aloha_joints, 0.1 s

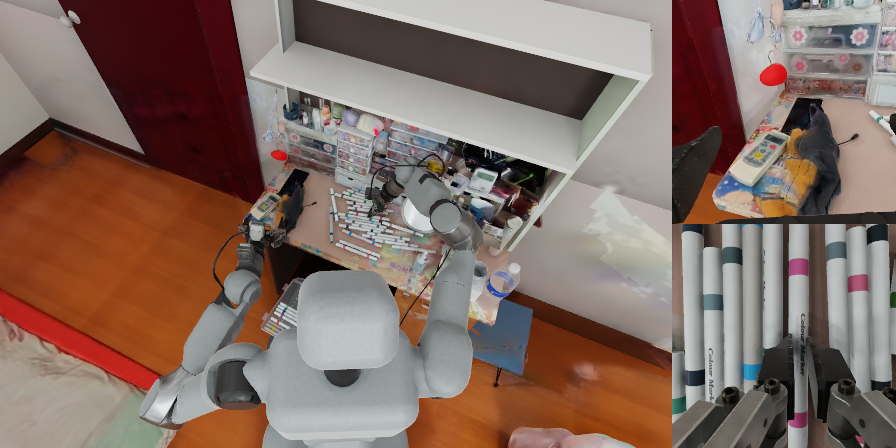R joints 34 72 -106 38 70 -13 -62, 680 -148 16, 8 33 -94, 97 -23 0, 12. L joints 64 -48 -21 -131 -51 32 -29, 545 220 212, 96 -12 -23, -12 -99 0, 100. Camera -182 31 1235, 56 -3 -83, -3 -100 2
[1.117, -0.844, -0.369, -2.295, -0.888, 0.564, -0.510, 1.00, 0.588, 1.252, -1.855, 0.661, 1.216, -0.222, -1.074, 0.12]

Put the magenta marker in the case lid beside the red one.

[1.117, -0.844, -0.369, -2.295, -0.888, 0.564, -0.510, 1.00, 0.591, 1.252, -1.856, 0.664, 1.218, -0.225, -1.073, 0.00]
